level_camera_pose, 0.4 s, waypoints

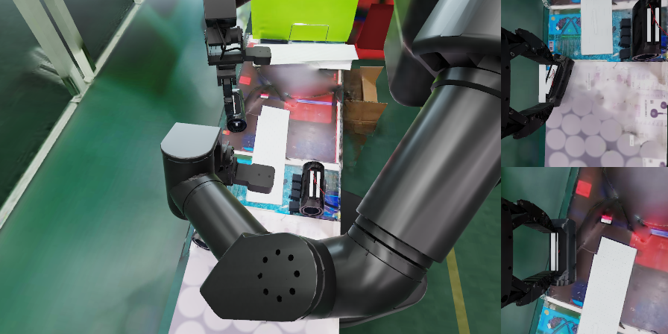R -75 769 760, -1 100 0, 10 0 -100, 79. L -85 720 354, 0 100 1, -14 1 -99, 79. Camera 828, -1 83 56, 100 1 0
R481692440499600500510500400079 L479680339500600501486501401079

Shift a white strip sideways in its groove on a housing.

R482691440499600500510500400070 L479680339500600501486501401068
